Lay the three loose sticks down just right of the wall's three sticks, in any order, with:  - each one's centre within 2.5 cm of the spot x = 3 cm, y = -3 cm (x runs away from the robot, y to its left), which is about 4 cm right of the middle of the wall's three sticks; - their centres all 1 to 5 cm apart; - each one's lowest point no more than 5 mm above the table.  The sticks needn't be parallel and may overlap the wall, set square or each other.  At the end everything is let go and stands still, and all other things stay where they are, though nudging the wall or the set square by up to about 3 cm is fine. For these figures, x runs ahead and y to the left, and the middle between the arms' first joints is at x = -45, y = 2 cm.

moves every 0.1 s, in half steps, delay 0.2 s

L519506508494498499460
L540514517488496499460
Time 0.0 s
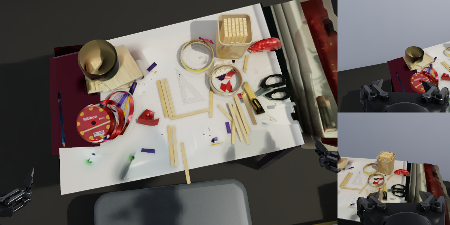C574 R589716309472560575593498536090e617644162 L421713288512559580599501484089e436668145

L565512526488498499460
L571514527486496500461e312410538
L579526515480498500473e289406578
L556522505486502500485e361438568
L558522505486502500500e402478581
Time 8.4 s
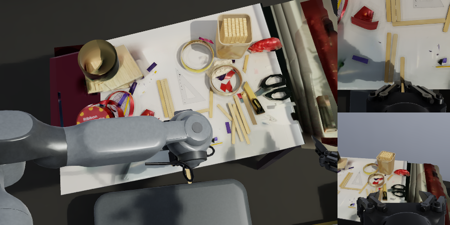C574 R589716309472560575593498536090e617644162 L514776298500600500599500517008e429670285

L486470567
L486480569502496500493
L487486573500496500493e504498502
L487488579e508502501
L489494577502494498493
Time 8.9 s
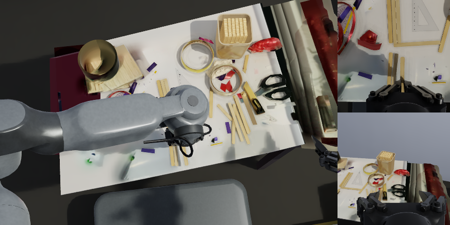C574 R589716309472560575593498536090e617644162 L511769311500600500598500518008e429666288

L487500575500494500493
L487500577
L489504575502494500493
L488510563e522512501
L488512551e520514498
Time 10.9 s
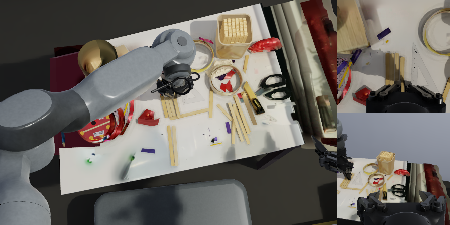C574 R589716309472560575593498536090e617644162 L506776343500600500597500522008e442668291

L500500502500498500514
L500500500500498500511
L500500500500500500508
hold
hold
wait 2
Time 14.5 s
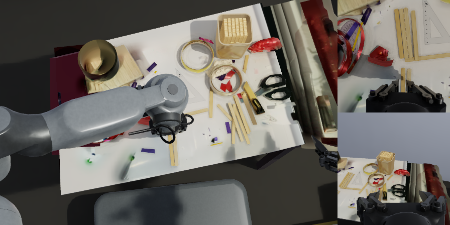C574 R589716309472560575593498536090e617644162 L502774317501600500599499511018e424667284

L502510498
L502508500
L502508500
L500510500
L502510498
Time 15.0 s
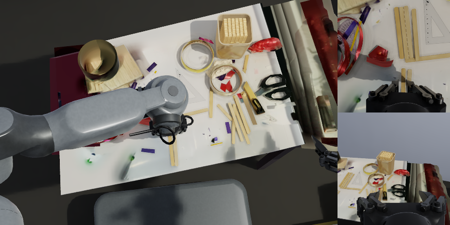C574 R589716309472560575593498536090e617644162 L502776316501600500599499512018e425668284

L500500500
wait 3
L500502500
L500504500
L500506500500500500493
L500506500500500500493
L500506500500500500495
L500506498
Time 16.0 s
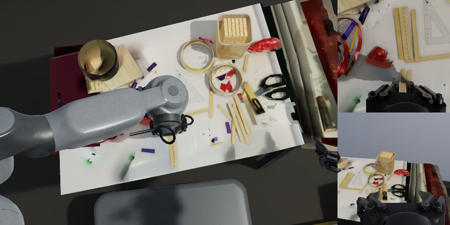C574 R589716309472560575593498536090e617644162 L502776317501600500599499511014e425668284

L500506498500500500489
L500506498500500500489
L500506498500500500493
L500506498500500500493
L500506498500500500493
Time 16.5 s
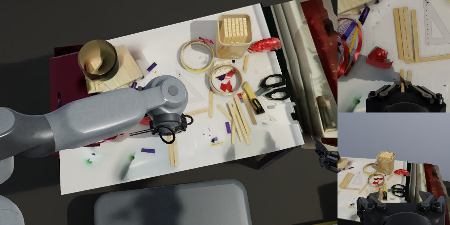C574 R589716309472560575593498536090e617644162 L502777317501600500599499511008e425668284

L502490502
L503474508
L508462535500498500493
L513460564502494500493
L512466568502492500493
L512480568502492500493
L511490574502492500493
L513492578500492500493
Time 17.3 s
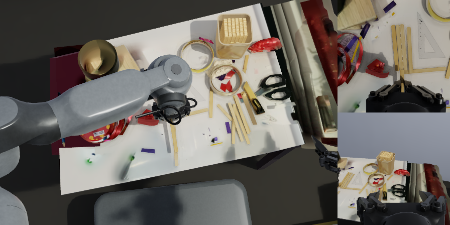C574 R589716309472560575593498536090e617644162 L504770327500600500599500515008e429665288

L509500576500492500493
L508508565502492500493e547510508
L506512553502492500493e542514503
L507512539500494500493
L504508531
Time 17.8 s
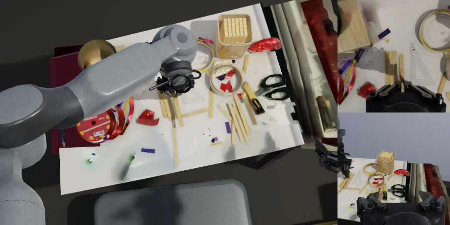C574 R589716309472560575593498536090e617644162 L507770343500600500598500520008e439665292

L503510523
L502512516
L503514512
L503512508
L503512506
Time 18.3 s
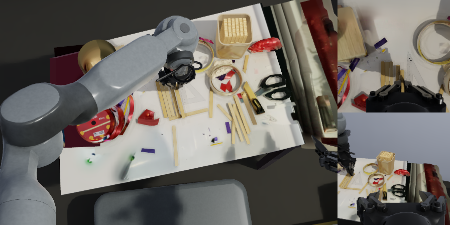C574 R589716309472560575593498536090e617644162 L507773349500600500597500522008e446666292

L503510506
L503510506
L501508506
L502506502
hold
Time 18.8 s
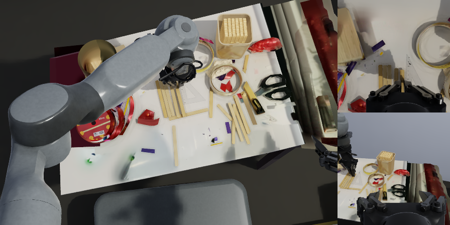C574 R589716309472560575593498536090e617644162 L508775351500600500597500522008e449666293

hold
hold
hold
hold
hold
hold
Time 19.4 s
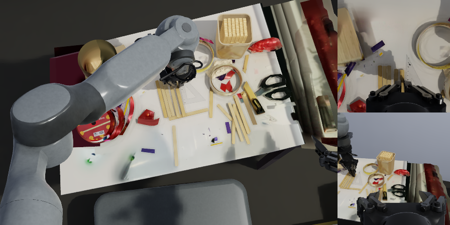C574 R589716309472560575593498536090e617644162 L508776351500600500597500522008e450667292

L500500500500498500514
L500500500500498500508
L500500500500498500506
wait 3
L499482488
L499466476
L501464456500506498506
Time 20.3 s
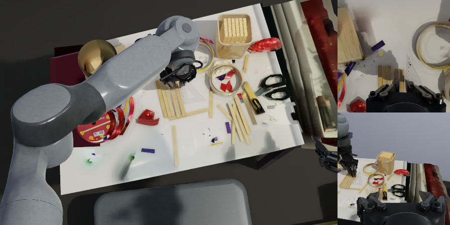C574 R589716309472560575593498536090e617644162 L508776350499600500597500523016e449667292

L503472438500510498506
L503478428500510500505
L503488424500510500500
L503494422500510498500
L497498419500510500500
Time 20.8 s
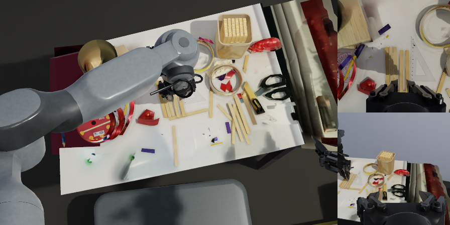C574 R589716309472560575593498536090e617644162 L507769338499600500598500520021e437666290

L498498449500508500500
L502502452500508500500
L496504451500506500500
L497508443498508500500
L497506455500506500500
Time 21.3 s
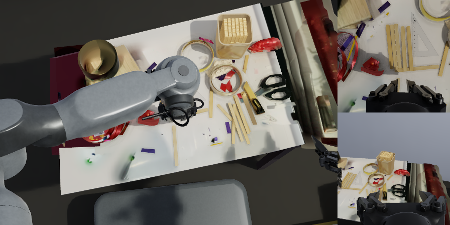C574 R589716309472560575593498536090e617644162 L507768323500600501599500513022e429667287

L496504465
L495506471
L497508477500504502500e496490504
L496508481e497488508
L497504488
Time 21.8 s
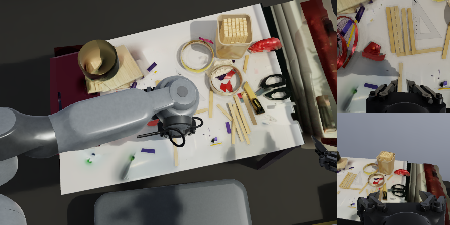C574 R589716309472560575593498536090e617644162 L507770313500600500599500510022e426669284

L501502488
L499504488
L497506488
L495508487
L497504494e496490504
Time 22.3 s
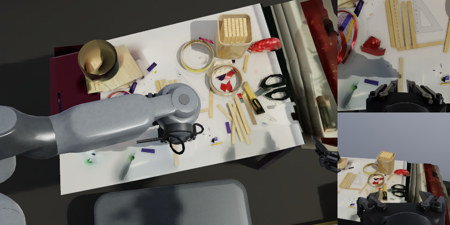C574 R589716309472560575593498536090e617644162 L507771310499600500600500509022e426668285

L496502496e497488506
hold
hold
hold
hold
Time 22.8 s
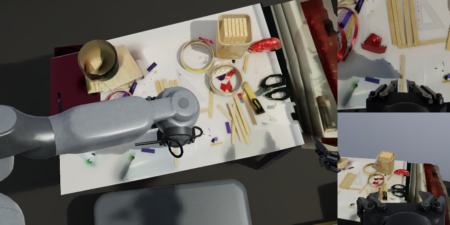C574 R589716309472560575593498536090e617644162 L507772309499600500600501509022e425667285

L500512500500502500500
L500522500
L498524500
L498520498
L498514500
L498512500
L500508500500502500491
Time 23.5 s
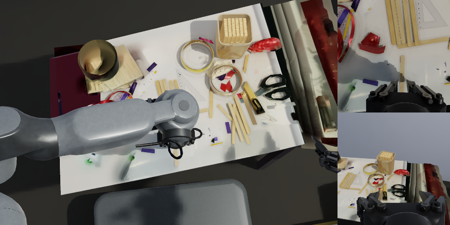C574 R589716309472560575593498536090e617644162 L507776309500600500600500508022e426668285

L500506500500502500491
L500508500500500500494
L500506498
L498506498500500500486
L498506498500500500486
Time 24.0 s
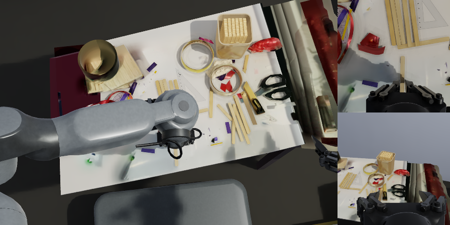C574 R589716309472560575593498536090e617644162 L507776309500600501600500508014e427668285

L498506498500500500493
L498504498500500500493
L498504498500500500493
L500488504
L501472510
L506462537500496500493
L511462564500492500493
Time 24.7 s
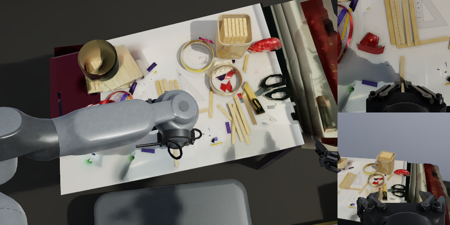C574 R589716309472560575593498536090e617644162 L507776309500600500600500508008e427668285

L512468570502492500493
L512480572502490500493
L511490574500490500493
L513494580502488500493
L506494553502492500493e524510503
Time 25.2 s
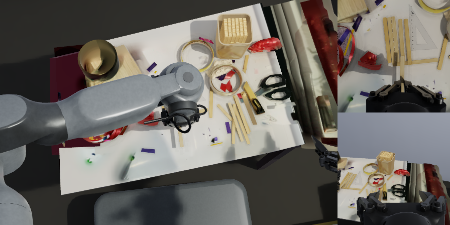C574 R589716309472560575593498536090e617644162 L510769323500600500599500513008e431665289

L507504545500494500493e526516499
L509514545500492500493
L508512551500492500493
L505510543500494500493
L502508534500494500493
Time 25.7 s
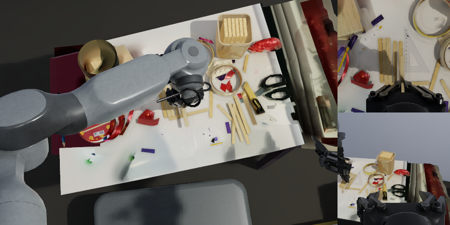C574 R589716309472560575593498536090e617644162 L512770336500600500598500520008e440666291

L501510522
L502512516
L503512512
L501512508
L499512508
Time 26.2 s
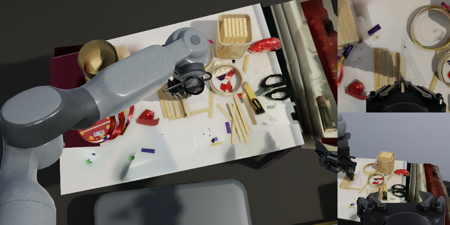C574 R589716309472560575593498536090e617644162 L513773342500600500597500522008e446667292

L499512506
L501510508
L501510506
L500506504
hold
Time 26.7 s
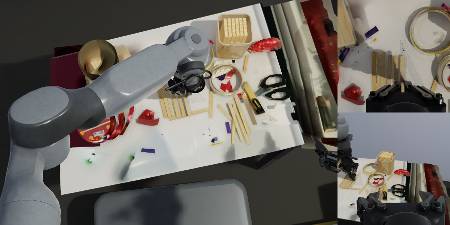C574 R589716309472560575593498536090e617644162 L513775344500600500597500523008e448667292

hold
hold
L500500500500500500514
L500500500500500500508
L502500500500500500505
hold
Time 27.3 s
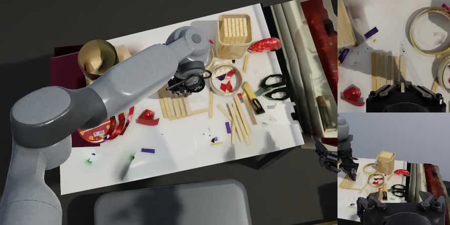C574 R589716309472560575593498536090e617644162 L513776344500600500597500523012e449668292

hold
hold
L498484498
L500470498
L503444490500498500525
L504426480502498498525
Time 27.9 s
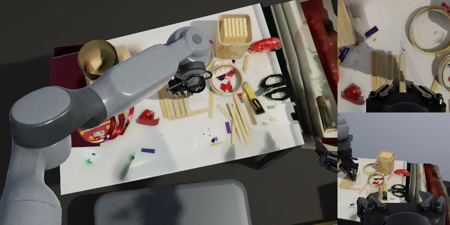C574 R589716309472560575593498536090e617644162 L513775344499600500597501522015e448667292

L508424463502502498518e450490496
L512430449500502498505e455494493
L516450450
L511466459
L504482480
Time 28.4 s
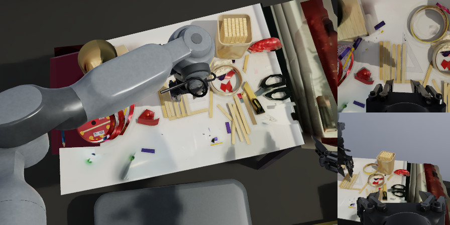C574 R589716309472560575593498536090e617644162 L514759336499600500597501523040e439664292

L503490494
L498494502
L498496502
L498496502
L498496502
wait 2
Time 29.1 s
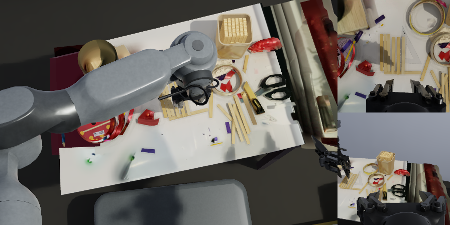C574 R589716309472560575593498536090e617644162 L515756332500600500597500523040e436664291

hold
hold
hold
hold
hold
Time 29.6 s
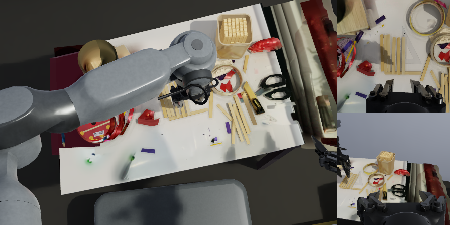C574 R589716309472560575593498536090e617644162 L515756332500600500597500523040e436664291

hold
hold
hold
hold
hold
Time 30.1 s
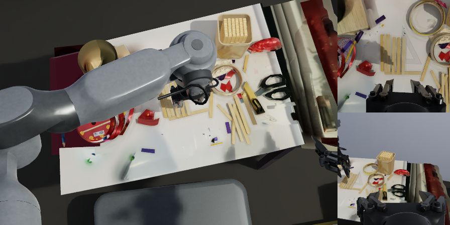C574 R589716309472560575593498536090e617644162 L515756332500600500597500523040e436664291

hold
hold
hold
hold
hold
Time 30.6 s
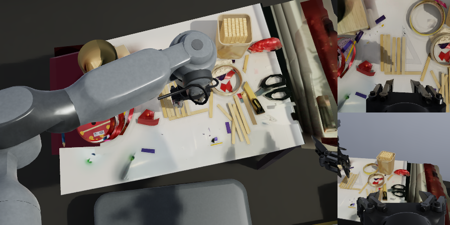C574 R589716309472560575593498536090e617644162 L515756332500600500597500523040e436664291

done
